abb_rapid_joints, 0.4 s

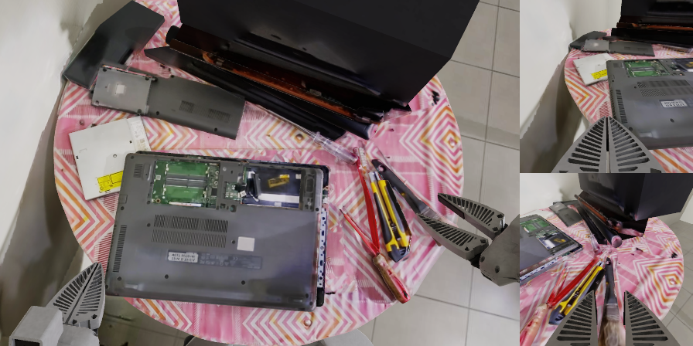R joints -51 -32 -14 -70 5 -42 48, 484 -263 49, 61 43 -67, 57 -82 0, 47. L joints 70 25 -2 -97 -7 62 -26, 436 316 35, 72 -18 -66, -24 -97 0, 0. Base. Camera 382 107 770, 26 -10 -96, -10 -99 7
T_ROB_R: MoveAbsJ [-50.8,-32.3,-14.3,-69.8,5.3,-41.6,47.6], vmax, fine, tool0;
T_ROB_R: g_MoveTo 46.6;
T_ROB_L: MoveAbsJ [69.8,24.6,-2.3,-97.3,-6.8,61.7,-25.9], vmax, fine, tool0;
T_ROB_L: g_MoveTo 0.0;
Set_base [0.0,0.0,0.0];

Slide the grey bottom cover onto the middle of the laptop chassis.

T_ROB_L: MoveAbsJ [68.5,22.8,-0.9,-96.6,-6.4,62.1,-24.5], vmax, fine, tool0;
T_ROB_L: g_MoveTo 0.5;
Set_base [-0.1,0.2,0.0];
